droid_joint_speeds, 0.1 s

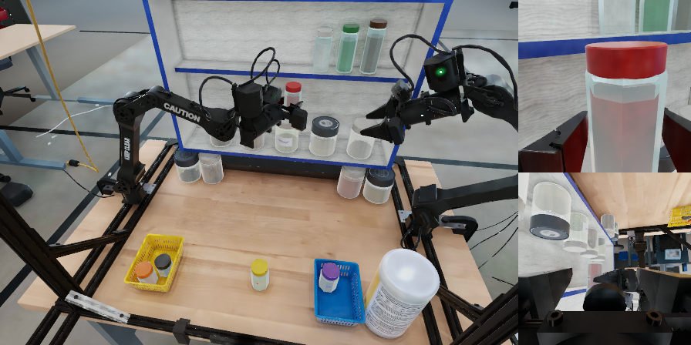R joints -16 40 66 -56 -1 0, 58 -252 349, 23 83 -50, -96 27 0, 80. L joints 0 110 88 24 -61 3, 142 -53 356, 87 -50 -1, -50 -87 0, 47. Camera -604 -89 740, 74 14 -66, 16 -99 -2

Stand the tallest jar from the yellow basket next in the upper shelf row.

[0.00, 0.00, 0.00, 0.00, 0.00, 0.00, 0.00, 0.15, 0.13, 0.99, -0.85, 0.01, 0.01, 0.66]
